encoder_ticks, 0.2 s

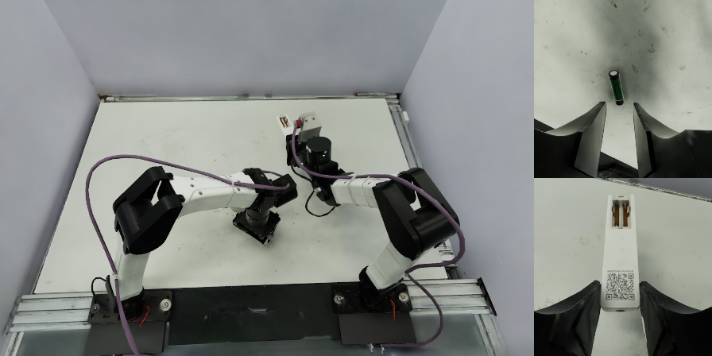R joints 25 92 39 37 10 2, 420 -137 128, 93 25 -26, 27 -96 1, 36. L joints -62 116 83 -59 -5 -116, 173 -40 28, 7 7 -100, 82 -58 1, 31. Camera -185 -26 867, 55 -2 -83, -4 -100 1
2332,3098,2496,2473,2159,2065,36,1345,3370,2995,1381,1994,729,31

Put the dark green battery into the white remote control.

2332,3098,2496,2473,2159,2065,0,1348,3387,2985,1402,1996,748,31
